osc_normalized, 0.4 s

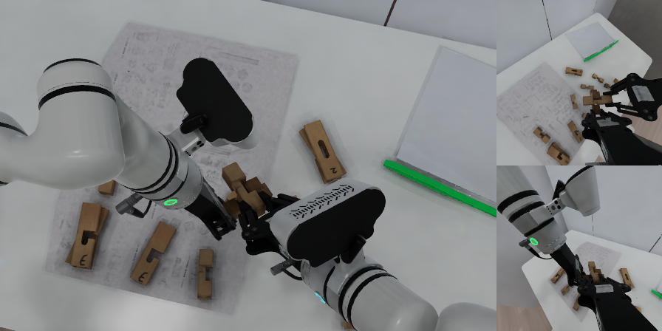R 328 18 215, 42 59 -69, 69 -70 -18, 19. L 317 59 184, 6 -27 -96, -68 -72 16, 19. Camera 157 -17 949, 28 7 -96, 26 -97 0

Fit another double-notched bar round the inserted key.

[-0.019, -0.021, -0.015, -0.043, -0.030, -0.006, 1.00, -0.005, -0.004, 0.003, 0.000, 0.000, 0.000, 1.00]
